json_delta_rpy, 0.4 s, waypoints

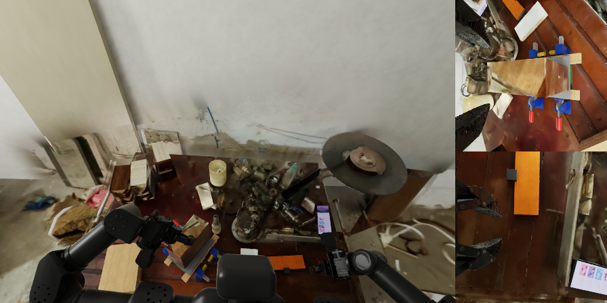R 261 -366 74, 20 3 -98, 14 -99 -1, 40. L 310 228 288, 41 -26 -87, 51 86 -1, 94. Camera -92 34 1226, 68 4 -74, 7 -100 1

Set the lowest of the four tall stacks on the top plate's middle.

{"right": {"position": {"x": -0.9, "y": 0.5, "z": 0.3}, "rotation": {"roll": -0.1, "pitch": 0.6, "yaw": -0.3}}, "left": {"position": {"x": 3.0, "y": 2.8, "z": 3.9}, "rotation": {"roll": -0.2, "pitch": -0.8, "yaw": -0.4}, "grip": 0.99}}
